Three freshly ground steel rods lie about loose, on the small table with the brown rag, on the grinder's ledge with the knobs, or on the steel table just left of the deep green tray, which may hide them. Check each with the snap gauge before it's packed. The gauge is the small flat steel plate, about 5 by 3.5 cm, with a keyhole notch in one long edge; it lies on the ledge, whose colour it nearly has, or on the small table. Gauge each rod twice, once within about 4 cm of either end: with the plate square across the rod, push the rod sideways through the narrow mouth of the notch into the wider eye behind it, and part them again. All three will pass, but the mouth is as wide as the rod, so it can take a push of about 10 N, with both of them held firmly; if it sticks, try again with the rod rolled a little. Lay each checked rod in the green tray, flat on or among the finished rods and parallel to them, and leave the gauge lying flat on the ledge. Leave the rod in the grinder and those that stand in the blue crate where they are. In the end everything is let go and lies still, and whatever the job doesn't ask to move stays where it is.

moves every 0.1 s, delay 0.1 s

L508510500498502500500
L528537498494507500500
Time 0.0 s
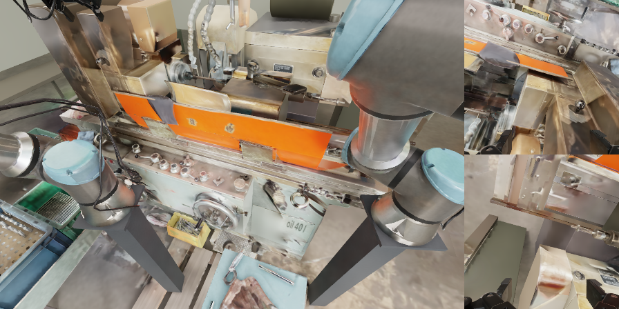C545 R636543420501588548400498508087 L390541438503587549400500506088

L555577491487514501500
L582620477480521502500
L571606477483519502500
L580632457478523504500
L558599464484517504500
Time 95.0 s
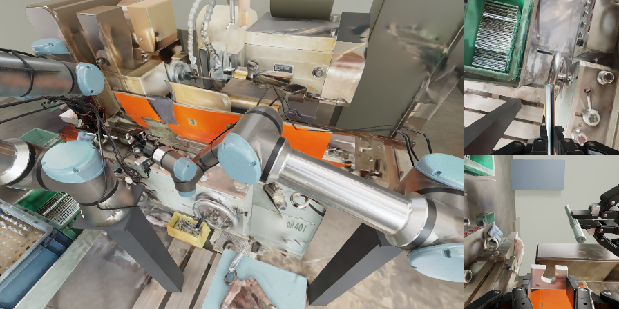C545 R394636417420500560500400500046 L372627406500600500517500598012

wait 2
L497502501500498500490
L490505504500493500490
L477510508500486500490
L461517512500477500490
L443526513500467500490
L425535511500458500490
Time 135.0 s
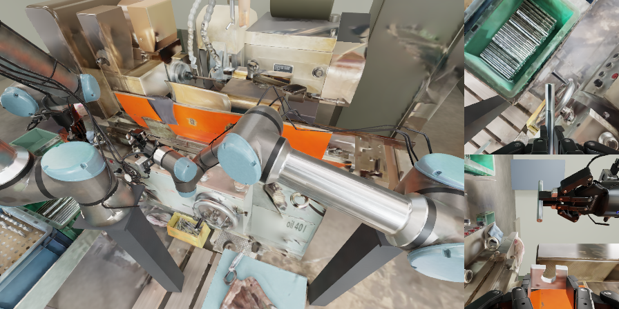C545 R394636416420500560500400500045 L344645406500600500459500591012

L418563448500451500490
L418569434500448500490
L437555444500459500490
L444555437500460500490
L454552437500464500490
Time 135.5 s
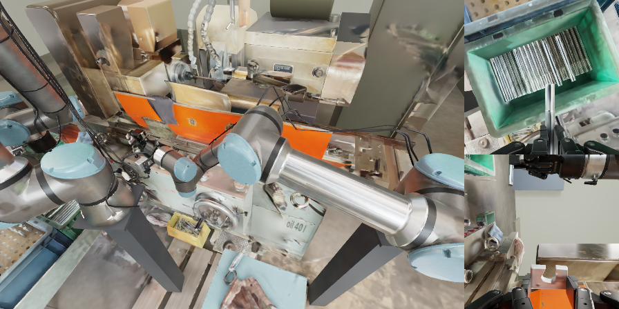C545 R394636416420500560500400500045 L321662390500600500421500562012

L462548439500467500490
L472539449500473500490
L482526464500482500490
L490516478500489500490
L495508489500494500490
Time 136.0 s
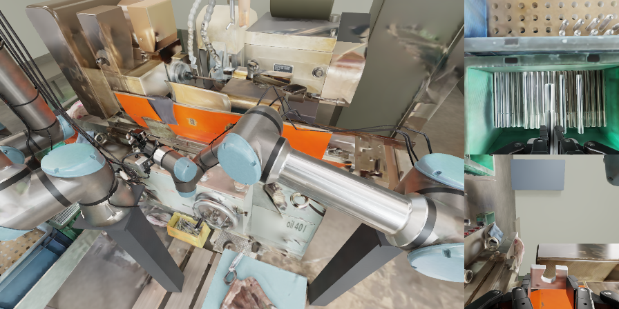C545 R394636416420500560500400500045 L312674375500600500407500537012

L498504495
L499502498
hold
hold
hold
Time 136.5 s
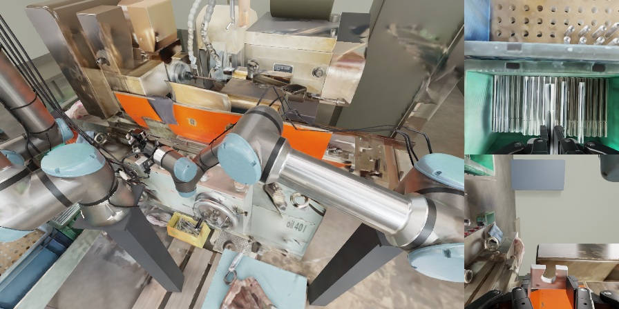C545 R394636416420500560500400500045 L311675374500600500406500535012

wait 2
L500505500
L500510500
L501515500
L501519500
L501521500
L501522500
L500522500
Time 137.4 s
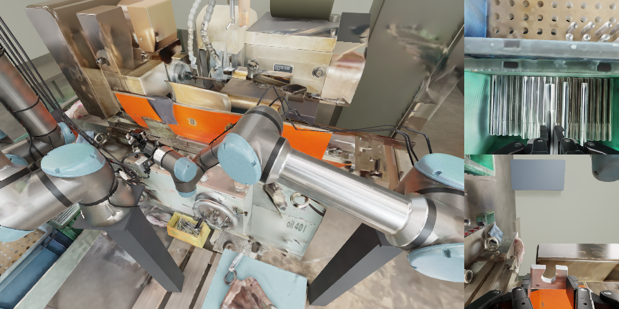C545 R394636416420500560500400500045 L311680374500600500406500535012

L500522500
L500522500
L501522500
L501522500
L501522500
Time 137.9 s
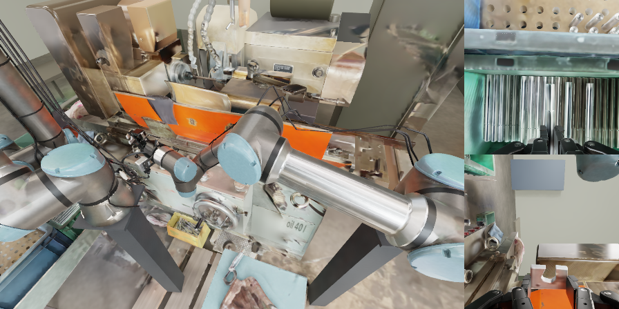C545 R394636416420500560500400500045 L311687374500600500406500535012

L501522500
L500522500
L500522500
L500523500
L500523500
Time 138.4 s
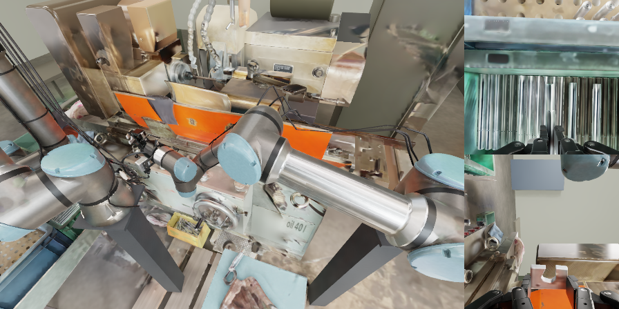C545 R394636416420500560500400500045 L311694374500600500406500535012

L500523500
L500520500
L501517500
L501513500
L501509500
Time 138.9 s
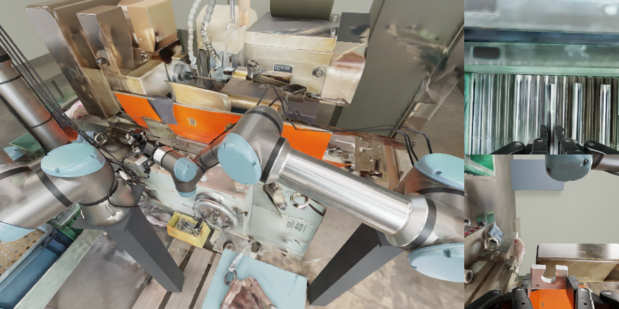C545 R394636416420500560500400500045 L312700374500600500406500535012

L500505500500501500519
L500503500500501500519
L500501500500501500519
L500500500500501500519
L500498500500500500509
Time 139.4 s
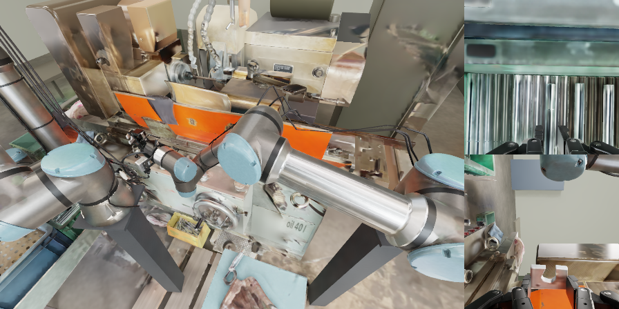C545 R394636416420500560500400500045 L312701374500600500406500535031

L500497500
L500491500
L500484500
L500462500500500500540
L501442500500500500540
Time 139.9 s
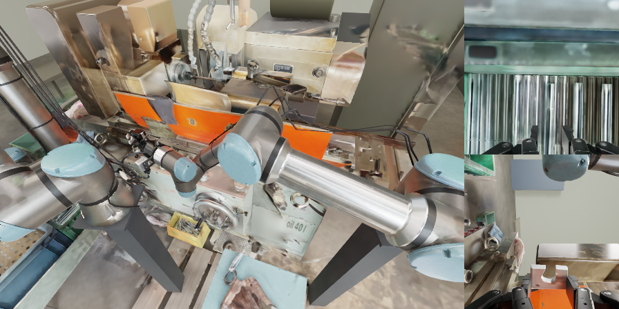C545 R394636416420500560500400500045 L311699374500600500406500535031

L501433500500500500540
L501430499500500500540
L501439499500500500540
L501449499500500500527
L501465499500500500517
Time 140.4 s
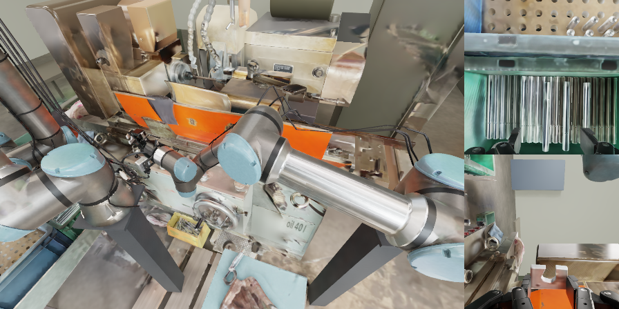C545 R394636416420500560500400500045 L311680374500600500407500535071

L501478499500500500517
L501487499
L501493499
L501497500
hold
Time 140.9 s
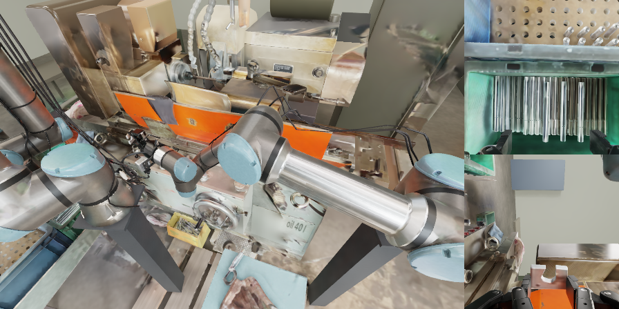C545 R394636416420500560500400500045 L312674374500600500407500536088

hold
L500502500
L500502500
L500502500
hold
hold
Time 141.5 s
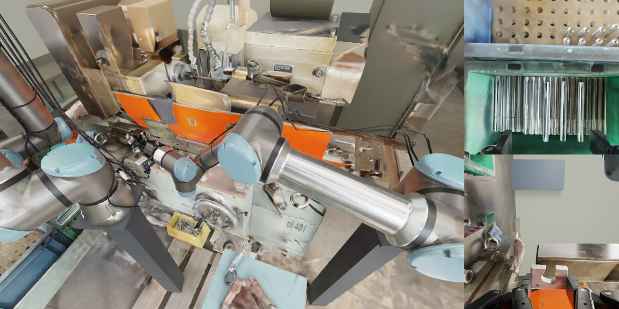C545 R394636416420500560500400500045 L312674374500600500407500535088

hold
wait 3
R500500501499500498490
R501502503497501492490
R505506505495502483490
R513510506493504474490
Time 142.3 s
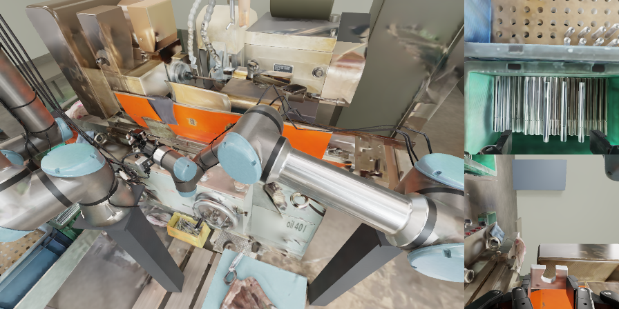C545 R394637417420504560496400501045 L312674374500600500407500535088

R526515505491505464490
R543520500489505457490
R563524492488504451490
R582526483487503449490
R597526474487502449490
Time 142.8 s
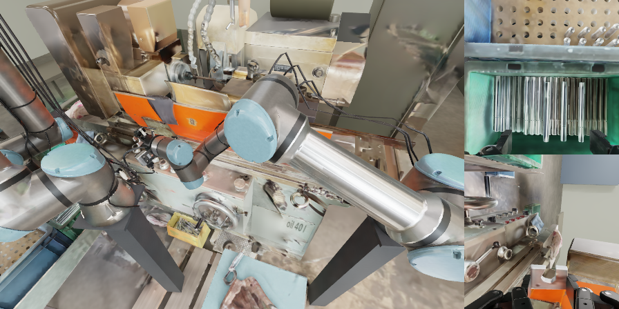C545 R402641417430537562462408511045 L312674374500600500407500535088

R603524469488501452490
R597520468490500459490
R579515473492500469490
R554510481495499480490
R533506489497500488490
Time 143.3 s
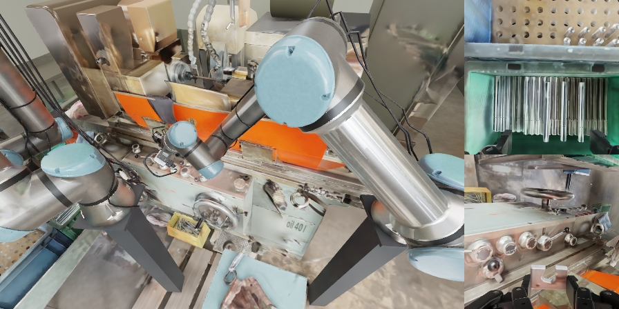C545 R431648408458572555424439521045 L312674374500600500407500535088

R518503495499500494490
R509501498
R504500500
hold
hold
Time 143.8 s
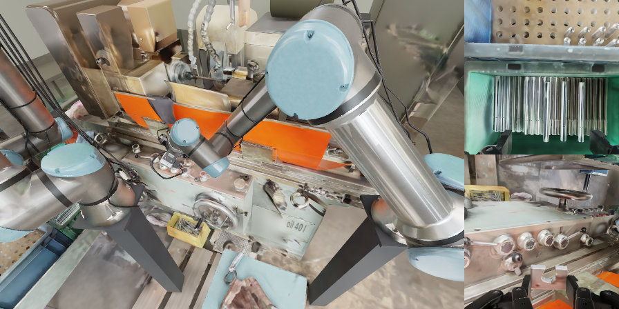C545 R436649407462575555421443522045 L312674374500600500407500535088

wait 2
R510517500499500495490
R539557497495502483490
R580604490492503467490
R576598490492503469490
R605619482490503459490
R582588485492502469490
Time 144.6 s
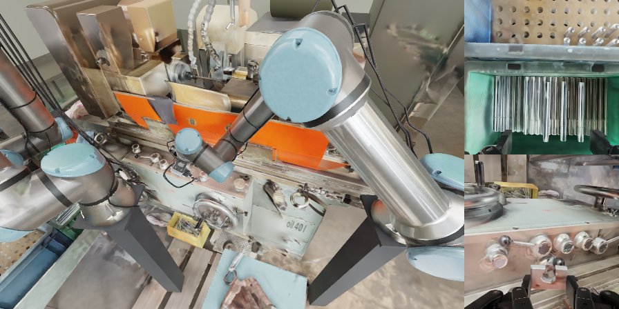C545 R451670405482584551410464526045 L312674374500600500407500535088

R597592480491501464490
R588576481492501469490
R568556485494500476490
R546537489496500484490
R526521493497500491490
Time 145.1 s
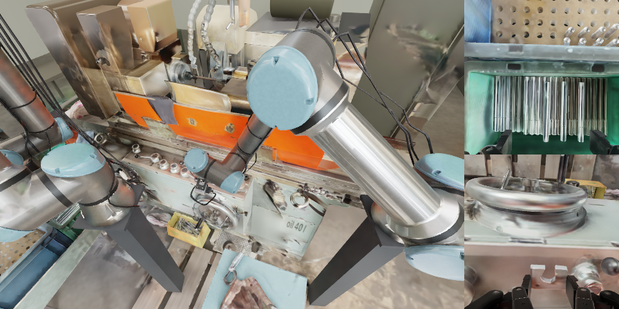C545 R476692400510589544404496529045 L312674374500600500407500536088

R513511496498500495490
R507506498
R503504499
R502503499
hold
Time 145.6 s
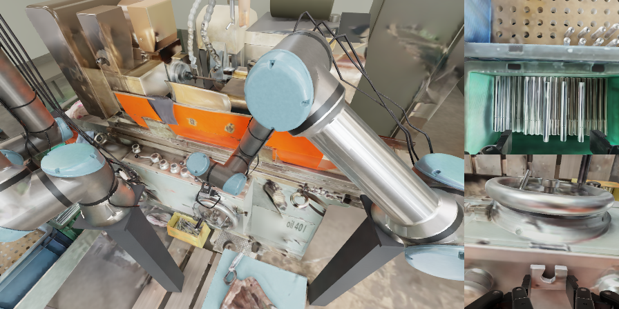C545 R480695399514589543404501529045 L312674374500600500407500536088

hold
hold
R498499501
R498499501
R498499501
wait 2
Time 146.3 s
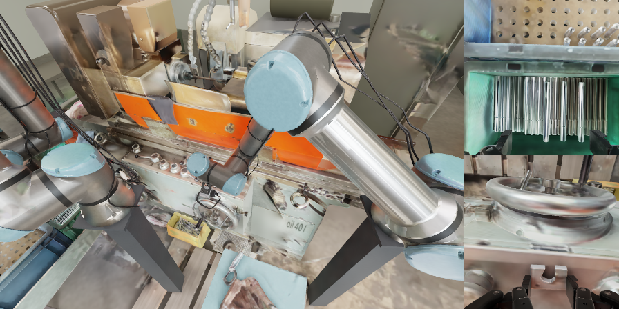C545 R479695399514589543404501529045 L312674374500600500407500536088

hold
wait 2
R501500500500500500517
R501500499500500500517
R501500499500500500517
R501500499500500500517
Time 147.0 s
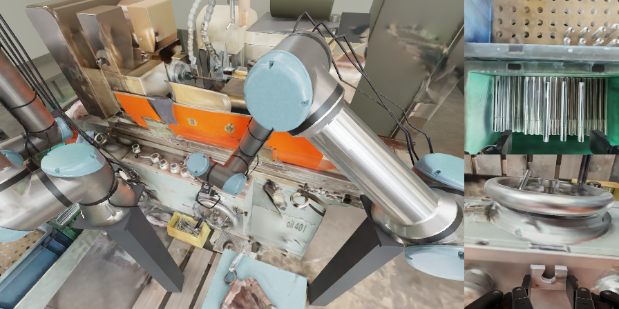C545 R479695399513589543404501529045 L312674374500600500407500536088

R501500499500500500517
R500500500
R500498500
R499497500
R499491500
R499485500
R498469496
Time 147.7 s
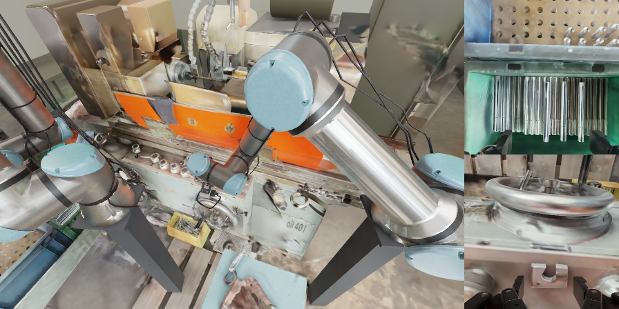C545 R480694399513589543404500529062 L312674374500600500407500536088

R497453491
R496440487500500500526
R495432485500500500526
R496433485500500500526
R496437485500500500526
